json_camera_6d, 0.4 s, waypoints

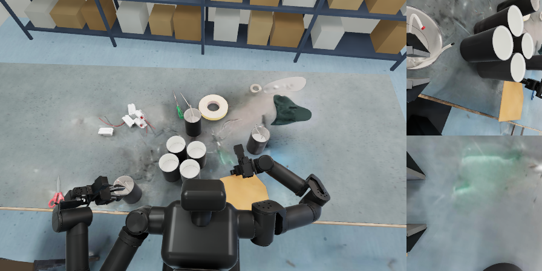R 203 205 1340, -6 25 97, 97 -23 12, 59. L -377 265 1084, 65 11 75, 39 80 -45, 29. Camera 1281, 0 -49 -87
{"right": {"position": [0.203, 0.205, 1.340], "rotation": [-0.250, -0.942, 0.222, 0.966, -0.227, 0.122], "gripper": 0.059}, "left": {"position": [-0.377, 0.265, 1.084], "rotation": [0.652, -0.584, -0.483, 0.388, 0.805, -0.449], "gripper": 0.029}}

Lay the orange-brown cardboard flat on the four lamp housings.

{"right": {"position": [0.211, 0.245, 1.319], "rotation": [-0.254, -0.940, 0.229, 0.965, -0.230, 0.127], "gripper": 0.058}, "left": {"position": [-0.377, 0.265, 1.084], "rotation": [0.651, -0.585, -0.483, 0.388, 0.804, -0.450], "gripper": 0.029}}
